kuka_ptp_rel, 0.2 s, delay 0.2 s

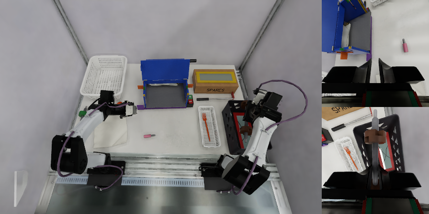R joints -32 63 61 -53 -9 -14, 231 -426 189, 57 -16 -80, -25 -97 2, 17. L joints -7 74 44 -26 52 76, 287 162 135, 27 -83 -49, -92 -6 -40, 20. Camera -171 2 960, 51 2 -86, 3 -100 0

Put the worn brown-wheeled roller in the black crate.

R: PTP_REL {A1 -1.14, A2 0.46, A3 -0.02, A4 0.10, A5 -0.01, A6 0.22}
R: GRIP(0.0)
L: PTP_REL {A1 -0.04, A2 0.10, A3 0.00, A4 0.18, A5 -0.03, A6 -0.05}
L: GRIP(20.1)
